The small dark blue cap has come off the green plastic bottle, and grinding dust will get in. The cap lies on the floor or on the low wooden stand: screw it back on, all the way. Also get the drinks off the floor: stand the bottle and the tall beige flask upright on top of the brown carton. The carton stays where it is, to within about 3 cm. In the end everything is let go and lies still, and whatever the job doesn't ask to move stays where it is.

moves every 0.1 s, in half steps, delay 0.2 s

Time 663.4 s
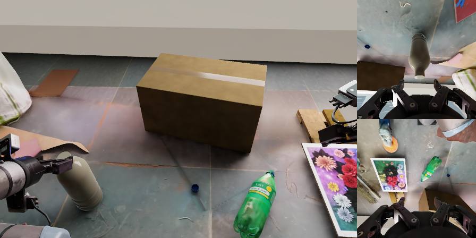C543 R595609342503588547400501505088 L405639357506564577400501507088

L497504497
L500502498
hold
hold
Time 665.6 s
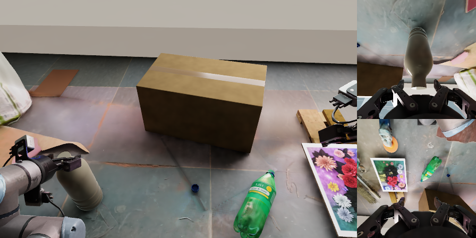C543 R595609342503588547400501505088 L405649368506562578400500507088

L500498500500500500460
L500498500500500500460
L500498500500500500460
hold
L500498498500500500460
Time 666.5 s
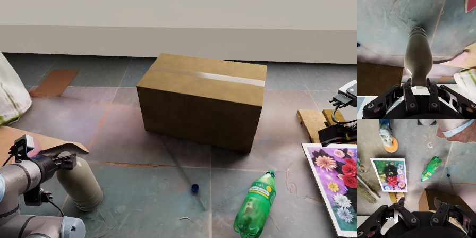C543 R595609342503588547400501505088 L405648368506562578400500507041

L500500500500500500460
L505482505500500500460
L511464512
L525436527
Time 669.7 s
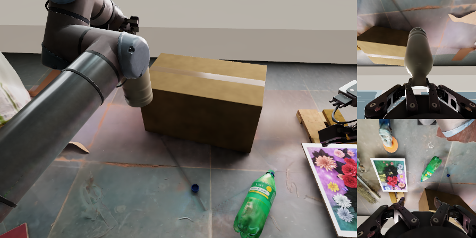C543 R595609342503588547400501505088 L460571428513562577401500517042

hold
hold
hold
hold
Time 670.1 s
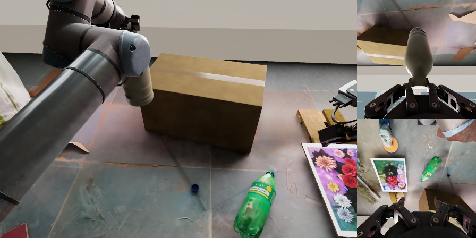C543 R595609342503588547400501505088 L461571428514562577402500517042

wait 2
L506498509
L525494535
L556490571
L590490613
L620494645
L643504664
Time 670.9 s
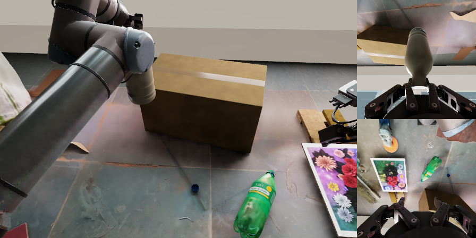C543 R595609342503588547400501505088 L465570434514562577402500517042

L654518670
L652530660
L636536637
L606534603
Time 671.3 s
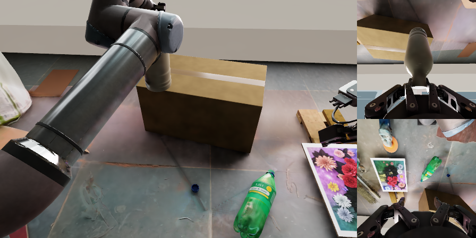C543 R595609342503588547400501505088 L482571453514562577402500517042

L571526566
L542516538
L521508520
L511504510
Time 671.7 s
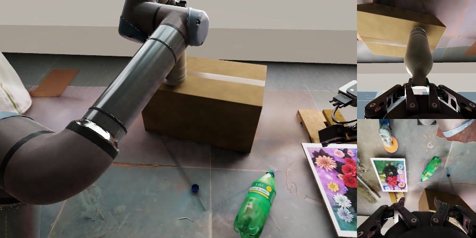C543 R595609342503588547400501505088 L494575465514562577402500517042

L505502505
hold
hold
hold
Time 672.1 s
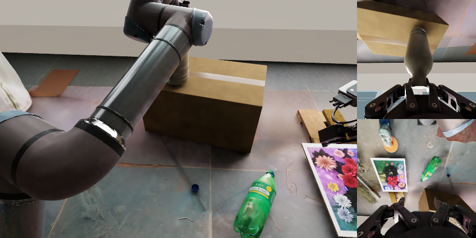C543 R595609342503588547400501505088 L495575466514562577402500517042

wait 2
L498502499
L498504499
L498506499
L498506499
hold
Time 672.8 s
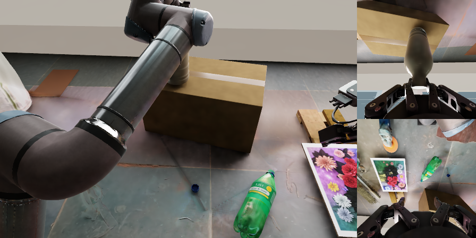C543 R595609342503588547400501505088 L495576466513562577402500517042

L500500498
L500500498
L500502498
hold
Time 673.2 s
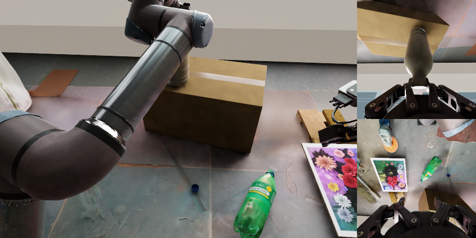C543 R595609342503588547400501505088 L495577466513562577402500517042

hold
L498500499
L498502499
hold
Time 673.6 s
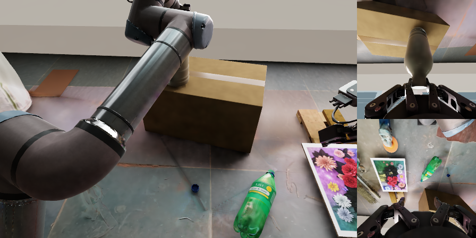C543 R595609342503588547400501505088 L495578466513562577402500517042

L500504498
hold
L500504500
L500506500
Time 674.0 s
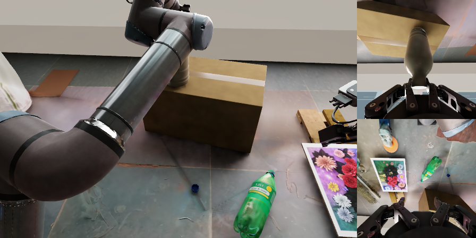C543 R595609342503588547400501505088 L495578466513562577402500517042

L500508500
L500508500
L500500500
hold
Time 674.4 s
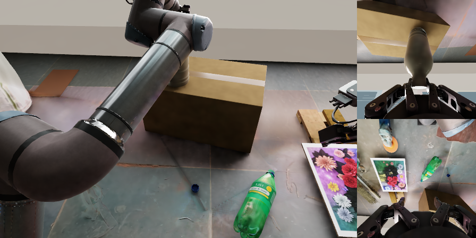C543 R595609342503588547400501505088 L495578466514562578402500517042

hold
hold
hold
hold
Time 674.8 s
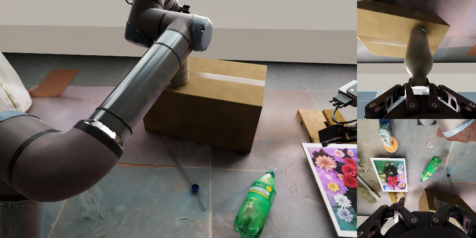C543 R595609342503588547400501505088 L495578466514562577402500517042

hold
L500504502
hold
hold
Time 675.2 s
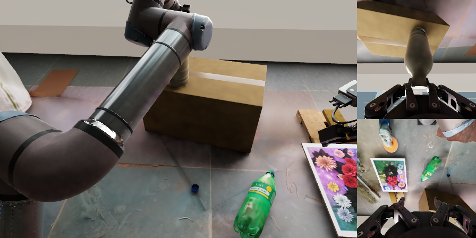C543 R595609342503588547400501505088 L495578466513562577402500517042

L500502500500500500529
L500502500500500500529
L500500500500500500529
L500500500500500500529
L497488486500500500527
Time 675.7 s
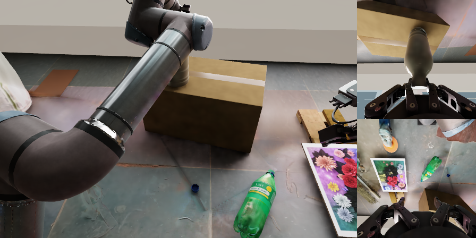C543 R595609342503588547400501505088 L495578466514562577402500517042

L495476470500500500512
L492456448
L490434429500502500500
L491416410497506505500
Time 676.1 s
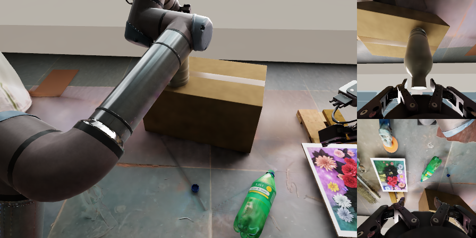C543 R595609342503588547400501505088 L495578465514562577402500517070

L492402395496512507500
L497400390494516510500
L499402391492520510500
L504410403490522511500
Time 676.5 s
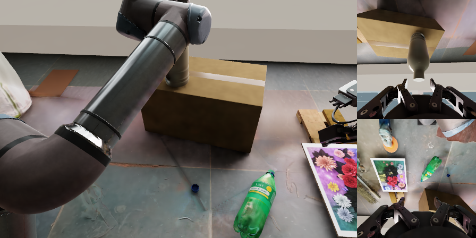C543 R595609342503588547400501505088 L494569456514563576402499520070

L507422414491522512500
L506442439492516510500
L505460458496512507500
L502474475499506502500
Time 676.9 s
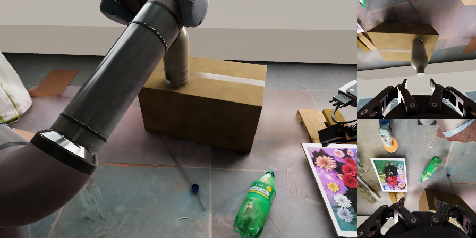C543 R595609342503588547400501505088 L495558443518567572404495529070

L501484485
L500488492
L499490494
L499494496
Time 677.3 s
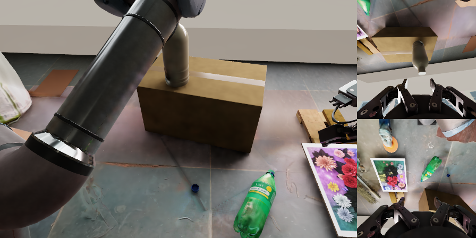C543 R595609342503588547400501505088 L495556441519568571405494531070

L499494496
L500496498
hold
hold
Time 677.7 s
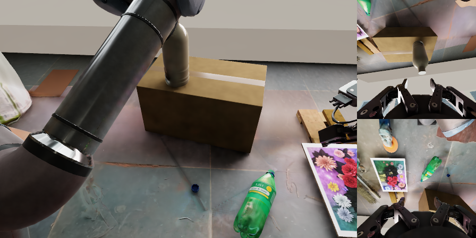C543 R595609342503588547400501505088 L495555440519568571405494532070

hold
L504514501499502502500
L518544500494508508500
L540594497490518517500
L567654487484530526500
L589718475478542536500
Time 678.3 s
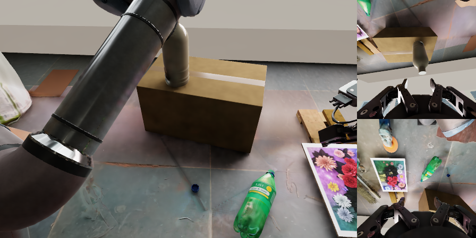C543 R595609342503588547400501505088 L496557440519569570406493533070

L575686477480536529500
L580726457475544535500
L583768434472554539500
L567722441477544532500
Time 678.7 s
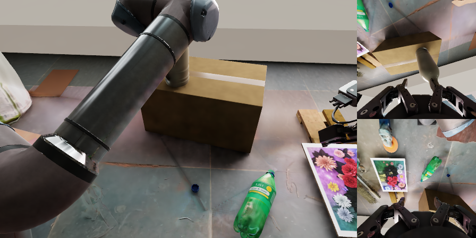C543 R595609342503588547400501505088 L506580437520577561414484548070

L568766412472554537500
L547698429480540527500
L546746399473552533500
L531688419479540525500
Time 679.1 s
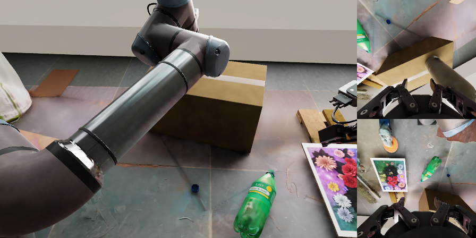C543 R595609342503588547400501505088 L514609429519586548429479567070

L526738383472552531500
L518682408479540523500
L509728371474552529500
L495758337468560532500
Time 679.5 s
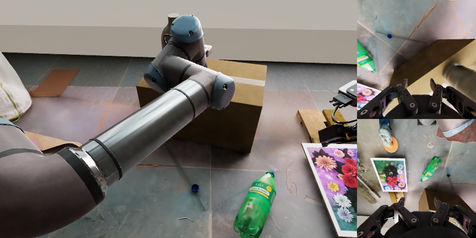C543 R595609342503588547400501505088 L518635418516592535445478581070

L490712361473550527500
L476728335469556528500
L478664378478540520500
L465676356474546520500
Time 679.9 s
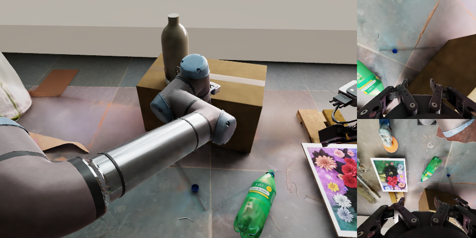C543 R595609342503588547400501505088 L519659403512597523464482592070

L452678345474548520500
L444676337472548519500
L442656347473544518500
L450620380478534513500
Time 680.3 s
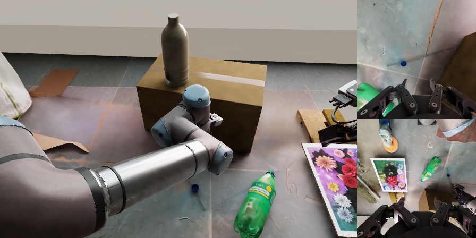C543 R595609342503588547400501505088 L514683384505599509487491599070

L465578420486522509500
L477546452491514506500
L488524474497508503500
L493512487
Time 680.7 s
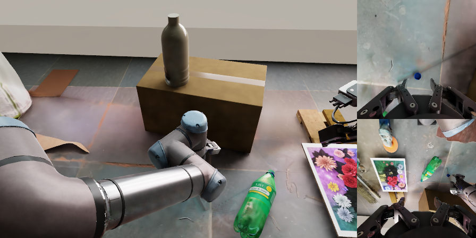C543 R595609342503588547400501505088 L509696371501600501500499600070

L496506493
L497504497
hold
hold
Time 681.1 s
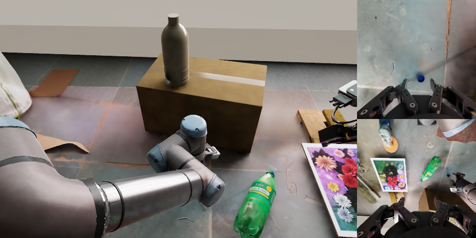C543 R595609342503588547400501505088 L508698369500600500502500600070

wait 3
L502502501500498498500
L505510505501496494500
L512520509501492487500
L518534514501488479500
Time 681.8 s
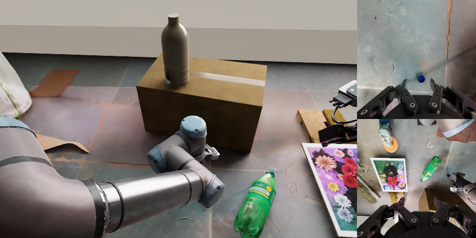C543 R595609342503588547400501505088 L508698369500600500502500600070

L523546517501486471500
L527554520502482465500
L528558524503482458500
L528558524503480452500
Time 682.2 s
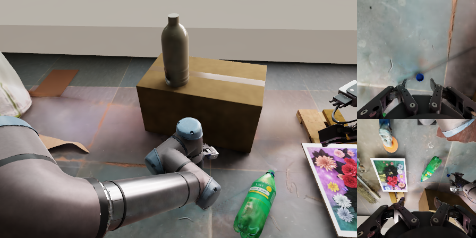C543 R595609342503588547400501505088 L510702371510600501497499600070

L524554523504480448500
L519546520504480446500
L511536514505480443500
L504524509505482443500
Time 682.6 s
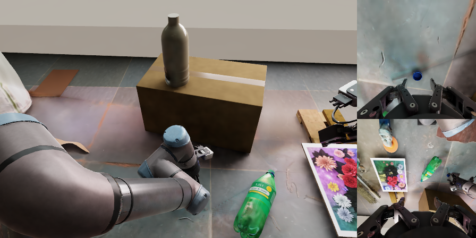C543 R595609342503588547400501505088 L514708373527596504490498599070

L499514502508484445500
L491504496506488447500
L487498489507490451500
L484492485506492455500
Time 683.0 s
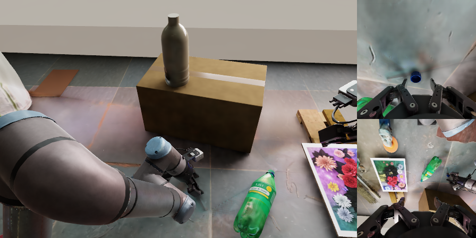C543 R595609342503588547400501505088 L515711375551586510481499598070

L482488484506494462500
L484488483505496470500
L487490487503498479500
L489494490503498487500
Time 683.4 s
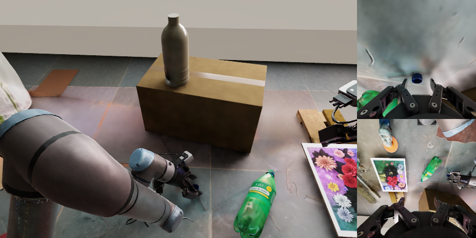C543 R595609342503588547400501505088 L513710374563576514478500598070

L494498493500498492500
L497502497
L498502499
L498504499
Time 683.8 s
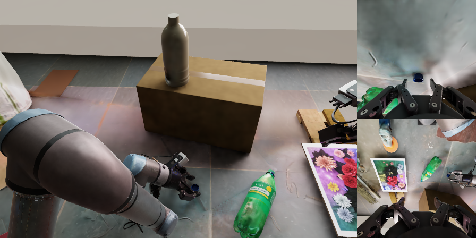C543 R595609342503588547400501505088 L512709372569571516477500597070

hold
hold
hold
hold
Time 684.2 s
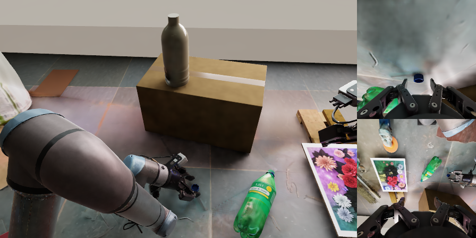C543 R595609342503588547400501505088 L512709372569570516477501597070

hold
hold
L500504498502502501460
L499508496502502501460
L499510496502502501460
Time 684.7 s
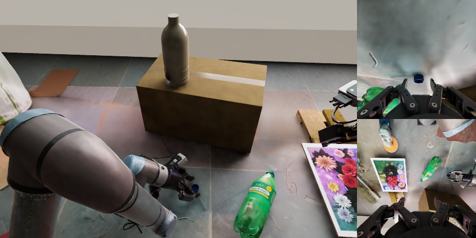C543 R595609342503588547400501505088 L511709372569570516477501597070

L499508496
L500506498500500500460
L500502500500500500460
L500502500500500500468
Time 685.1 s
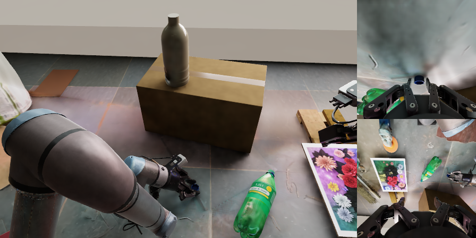C543 R595609342503588547400501505088 L511710372569571516478500597032

L500502500500500500470
L500502500500500500470
L500498500498500509470
L498496500496500517490
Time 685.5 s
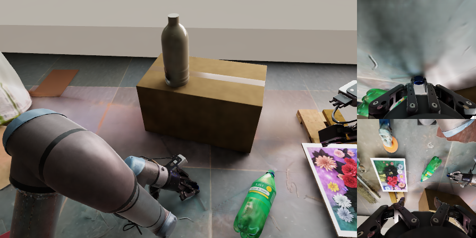C543 R595609342503588547400501505088 L511710372569571516478500597030

L498494499493500532490
L496492499490500545490
L496490499488500554490
L494490499487500560490
L494490499486500565490
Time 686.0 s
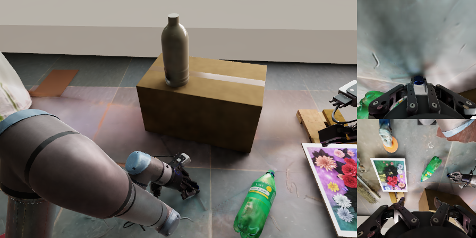C543 R595609342503588547400501505088 L511710372558580513477500597030

L493490497486500565490
L493490497485500567490
L493490497485500567490
L493492497485500567490
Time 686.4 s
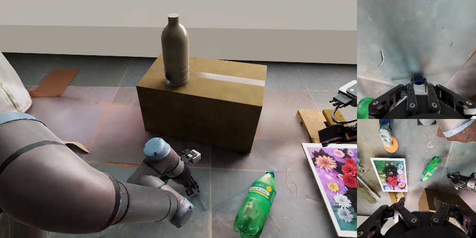C543 R595609342503588547400501505088 L511710372538592509477500597030

L491492498485502567490
L491494498484502565490
L494494499486502565490
L494496499486500565490
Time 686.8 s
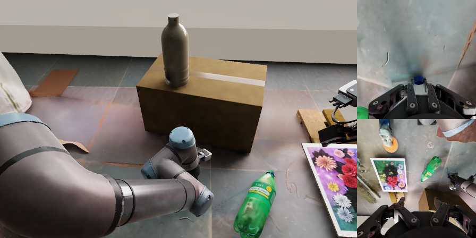C543 R595609342503588547400501505088 L510709371511599502477501597030

L496496499486500565490
L496498499487500567490
L496498499485500567490
L496500499484500565490
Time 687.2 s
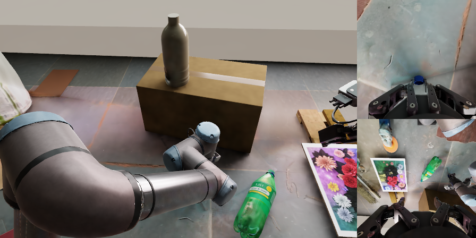C543 R595609342503588547400501505088 L509710371480598495477501597030

L496500499484502565490
L498500500489502550490
L498500500490502543490
L498502500493500539490
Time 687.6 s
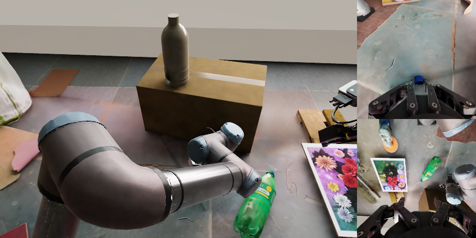C543 R595609342503588547400501505088 L508710371455588489477501597030

L500502500493500539490
L500502500493500532490
L500502500494500528490
L500504502495500524490
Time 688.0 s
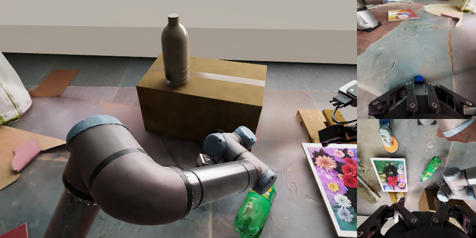C543 R595609342503588547400501505088 L508710371441579486477501597030

L500504502496500519490
L500506502496500517490
L500504502497500513490
L500504500498500509490
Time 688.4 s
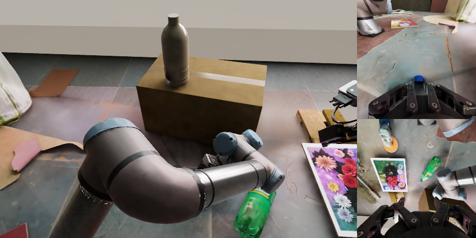C543 R595609342503588547400501505088 L508710371434574484477500597030

hold
hold
hold
hold
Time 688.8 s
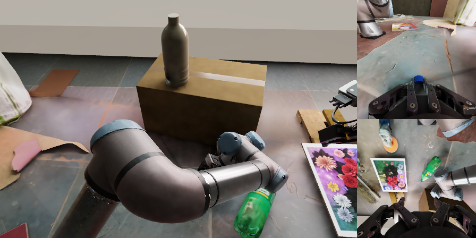C543 R595609342503588547400501505088 L508711371431571483477501597030

hold
L500502500500500500535
L500502500500500500535
L500502500500500500535
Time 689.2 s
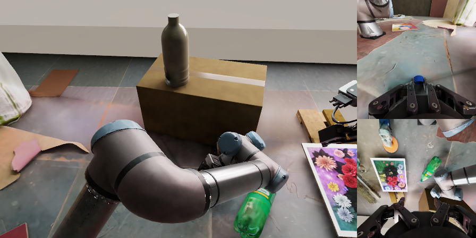C543 R595609342503588547400501505088 L508711371431570483477500597030

L500502500500500500535
L498500500502500491532
L498498500504500483517
L498496500507500468500
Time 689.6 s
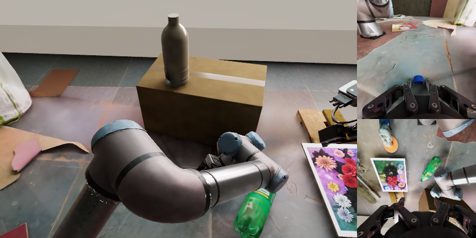C543 R595609342503588547400501505088 L508711371431570483477500597055

L500492502512500454500
L500494500514500445500
L500494500515500439500
L498494500516500437500
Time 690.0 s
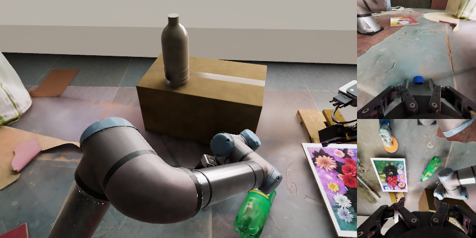C543 R595609342503588547400501505088 L508711371441580486477501597065

L498494500516502435500
L498494500516502435500
L498494500515502433500
L500494500517500432500
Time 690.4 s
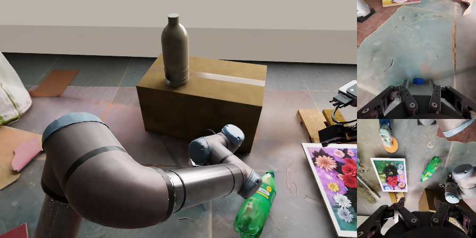C543 R595609342503588547400501505088 L507711371464593491477501597065

L500494500517500432500
L500494500517500432500
L500494500517500432500
L498494500517500432500
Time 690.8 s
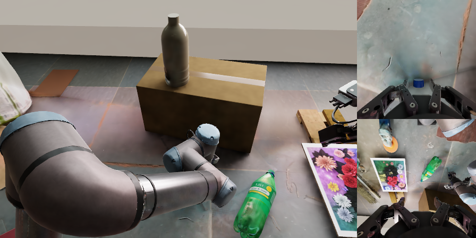C543 R595609342503588547400501505088 L507712371492600498477501597065

L498494500518500434500
L498492500516500435500
L498492500516500435500
L498492500516502435500
